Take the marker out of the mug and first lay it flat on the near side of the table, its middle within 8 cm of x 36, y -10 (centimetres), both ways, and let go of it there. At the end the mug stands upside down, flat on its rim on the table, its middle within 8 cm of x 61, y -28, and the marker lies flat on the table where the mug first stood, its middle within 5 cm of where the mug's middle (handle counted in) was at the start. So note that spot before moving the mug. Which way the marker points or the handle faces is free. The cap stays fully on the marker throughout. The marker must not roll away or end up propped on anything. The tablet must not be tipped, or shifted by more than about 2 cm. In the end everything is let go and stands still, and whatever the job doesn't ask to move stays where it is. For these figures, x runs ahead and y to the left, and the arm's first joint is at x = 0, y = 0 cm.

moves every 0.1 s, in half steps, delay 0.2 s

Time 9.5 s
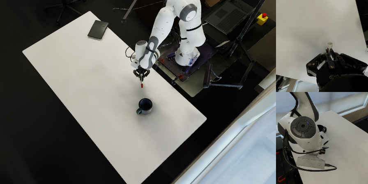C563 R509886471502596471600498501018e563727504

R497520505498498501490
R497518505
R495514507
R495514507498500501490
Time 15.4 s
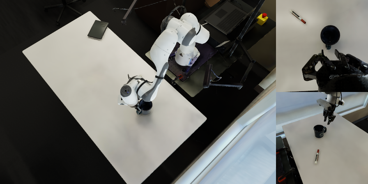C563 R499864401518598513565498424053e561746471

R497504484506506498500
R495502485504506499500
R496502490
hold
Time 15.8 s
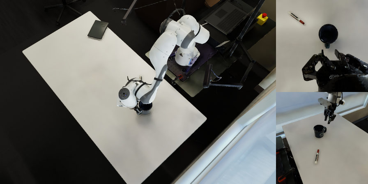C563 R498864399520597514562499421053e559748469

hold
hold
hold
hold
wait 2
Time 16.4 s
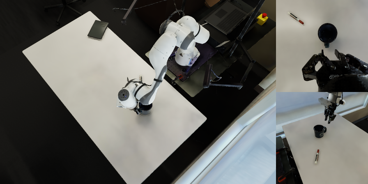C563 R498864398520597515561500421053e559749468

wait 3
R504526505505500496500
R511554509509498489500
R511574509511498488500
R507568505508500488500
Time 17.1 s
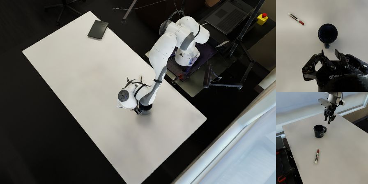C563 R499869399523596519561501421053e558753467

R504530502503500492500
R506522500503500492500
R507526502506500489500
R508534503509500486500
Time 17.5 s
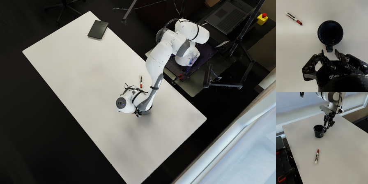C563 R500879400528593523562501421053e554763463

R502528499509500486500
R500508497503500492500
R502502496
R503502500497500500460
